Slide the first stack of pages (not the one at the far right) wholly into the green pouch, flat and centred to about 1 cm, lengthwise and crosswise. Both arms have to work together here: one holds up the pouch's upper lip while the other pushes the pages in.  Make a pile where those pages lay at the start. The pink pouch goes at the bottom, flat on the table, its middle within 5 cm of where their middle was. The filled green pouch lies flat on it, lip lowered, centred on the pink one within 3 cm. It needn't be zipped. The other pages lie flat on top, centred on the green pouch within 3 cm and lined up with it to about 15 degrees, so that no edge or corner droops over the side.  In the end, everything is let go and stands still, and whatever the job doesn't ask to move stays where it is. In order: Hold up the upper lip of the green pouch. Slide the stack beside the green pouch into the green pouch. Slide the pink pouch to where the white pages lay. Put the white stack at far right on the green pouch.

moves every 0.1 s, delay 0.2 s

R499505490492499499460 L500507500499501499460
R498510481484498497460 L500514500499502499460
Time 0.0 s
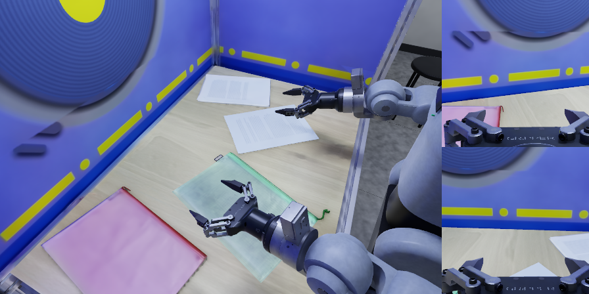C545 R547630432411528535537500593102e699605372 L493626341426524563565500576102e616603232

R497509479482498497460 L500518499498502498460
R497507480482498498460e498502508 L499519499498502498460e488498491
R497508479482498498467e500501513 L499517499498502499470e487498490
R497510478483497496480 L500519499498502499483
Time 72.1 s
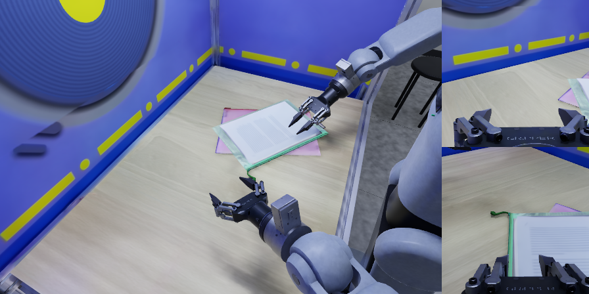C545 R564646421427554458451501587039e688551449 L504637355449534579584500555088e584595215

R501500498
hold
hold
hold
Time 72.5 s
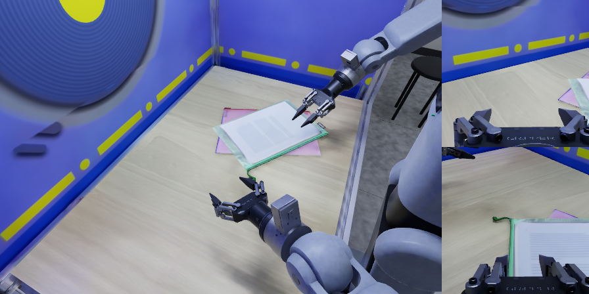C545 R565644421428555458450500587039e688544450 L504637355449534579584500555088e584595215

hold
hold
hold
hold
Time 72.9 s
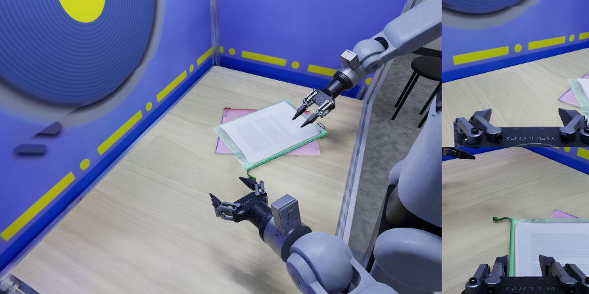C545 R565644421428555458450500587039e688544450 L504637355449534579584500555088e584595215

hold
hold
hold
hold
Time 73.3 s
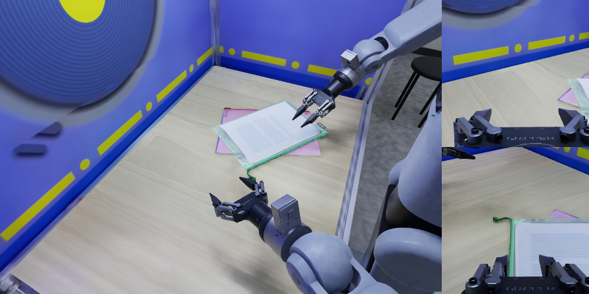C545 R565644421428555458450500587039e688544450 L504637355449534579584500555088e584595215

hold
hold
hold
hold
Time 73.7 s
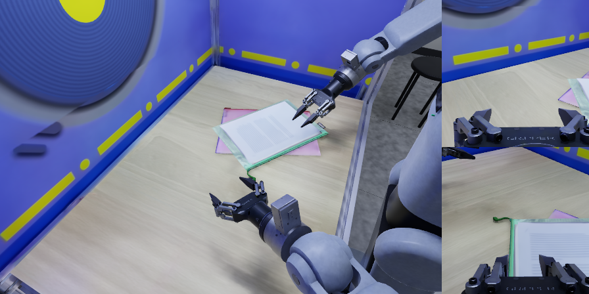C545 R565644421428555458450500587039e688544450 L504637355449534579584500555088e584595215

done
